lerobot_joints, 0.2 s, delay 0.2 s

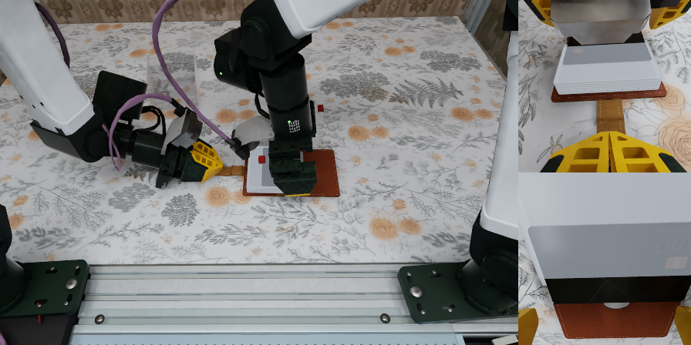R joints 47 109 69 -58 6 -36, 203 -86 32, -1 -17 -99, 100 -5 -1, 93. L joints -28 114 25 43 59 44, 216 52 13, -4 -93 -37, -100 5 -3, 0. Camera -161 -33 457, 63 2 -77, 0 -100 -2
{"right_j1.pos": 46.5, "right_j2.pos": 109.0, "right_j3.pos": 69.0, "right_j4.pos": -57.9, "right_j5.pos": 6.2, "right_j6.pos": -36.1, "right_grip.pos": 99, "left_j1.pos": -27.7, "left_j2.pos": 114.0, "left_j3.pos": 25.2, "left_j4.pos": 42.8, "left_j5.pos": 59.5, "left_j6.pos": 43.9, "left_grip.pos": 0}

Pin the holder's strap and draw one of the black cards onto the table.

{"right_j1.pos": 46.9, "right_j2.pos": 107.3, "right_j3.pos": 69.7, "right_j4.pos": -56.0, "right_j5.pos": 5.8, "right_j6.pos": -36.9, "right_grip.pos": 100, "left_j1.pos": -27.8, "left_j2.pos": 113.6, "left_j3.pos": 23.8, "left_j4.pos": 39.9, "left_j5.pos": 57.5, "left_j6.pos": 44.4, "left_grip.pos": 0}
